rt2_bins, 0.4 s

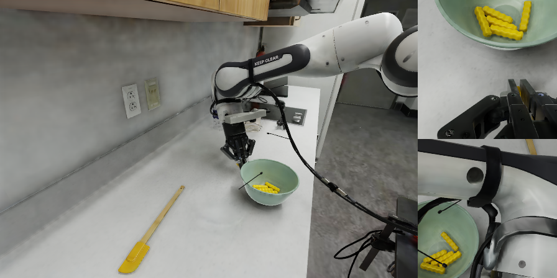R 640 10 41, -50 22 -84, 44 90 -2, 10. Camera 362 540 456, 56 -68 -47, -77 -64 1

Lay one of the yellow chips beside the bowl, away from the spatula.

0 126 129 119 129 130 129 254
